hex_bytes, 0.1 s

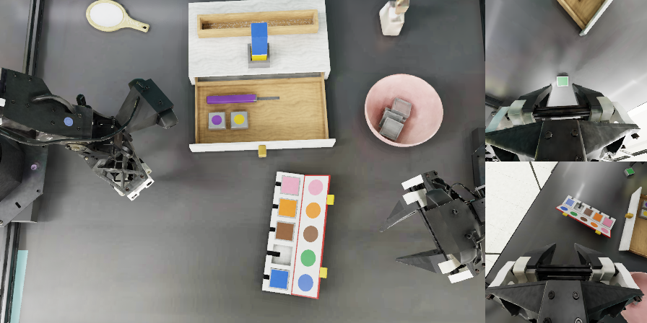R 209 712 45, -65 71 -26, -38 0 93, 41. L -230 759 177, 0 100 0, 66 0 -75, 49. Camera 804, -3 97 24, 100 4 0

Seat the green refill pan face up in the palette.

8008008008008008005E27FC80082E8008008003C3
